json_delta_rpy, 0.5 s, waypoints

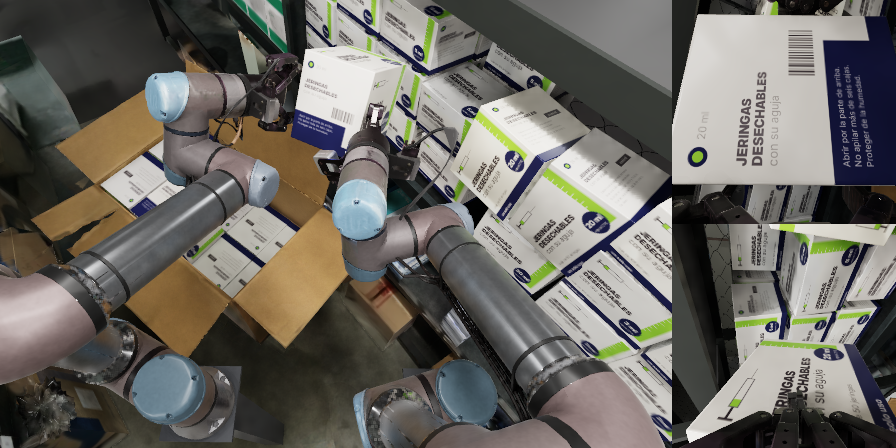R 476 -101 426, 95 -11 -30, -28 14 -95, 1. L 557 39 419, 58 -67 -45, -43 22 -87, 88. Camera -114 -37 990, 52 1 -85, 1 -100 0

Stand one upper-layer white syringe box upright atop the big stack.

{"right": {"position": {"x": -15.5, "y": -29.5, "z": -0.3}, "rotation": {"roll": -4.9, "pitch": -7.9, "yaw": -2.8}, "grip": 0.00}, "left": {"position": {"x": -9.8, "y": -43.8, "z": 2.3}, "rotation": {"roll": -5.0, "pitch": -8.2, "yaw": -4.0}}}
